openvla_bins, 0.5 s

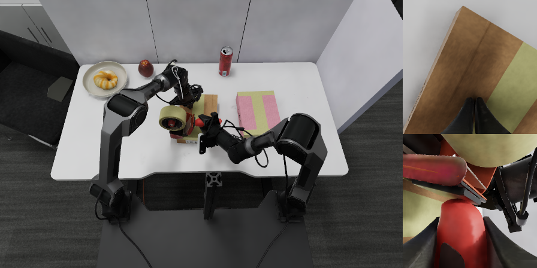R 2 -49 933, -57 -50 65, 4 -81 -59, 33. L -49 -121 1030, 17 38 91, 89 -45 3, 0. Camera 934, 1 -46 -89

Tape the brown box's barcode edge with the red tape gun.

175 130 127 128 128 128 0 129 127 127 128 128 128 0
